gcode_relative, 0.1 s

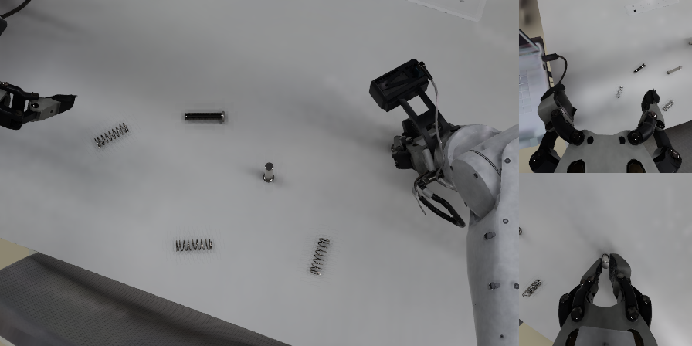R 579 -123 48, 32 38 -86, 76 -64 0, 12. L 455 345 202, 77 -22 -60, -28 -96 0, 120. Camera 237 -25 926, 25 9 -96, 34 -94 0

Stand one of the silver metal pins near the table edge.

T1 G91 G1 X-0.2 Y0.9 Z16.5 A0.2 B-0.1 C0.0 S0.0
